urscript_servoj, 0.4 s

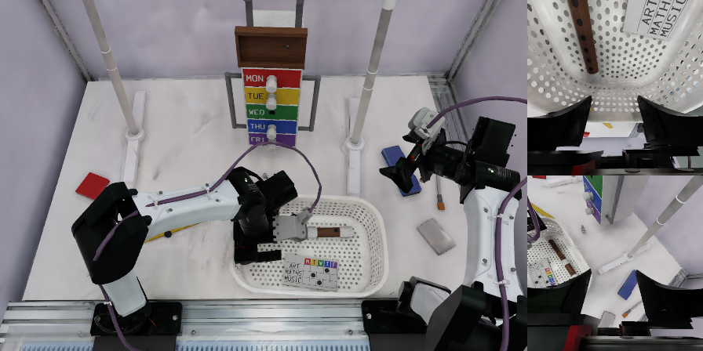R joints -20 61 54 -37 -59 -53, 292 -272 240, 64 67 -37, 76 -61 21, 89. L joints -58 99 68 -53 4 30, 164 56 64, 0 -12 -99, -100 -3 1, 89. Camera -175 0 944, 51 2 -86, 0 -100 -2
servoj([-0.3437, 1.0699, 0.9424, -0.6498, -1.0230, -0.9329]) # right
rq_move(0) # right
servoj([-1.0173, 1.7260, 1.1830, -0.9198, 0.0621, 0.5301]) # left
rq_move(0) # left

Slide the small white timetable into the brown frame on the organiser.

servoj([-0.1843, 0.9349, 0.8530, -0.6073, -0.6815, -0.6018]) # right
rq_move(197) # right
servoj([-1.0423, 1.7444, 1.2715, -0.9919, 0.0641, 0.5067]) # left
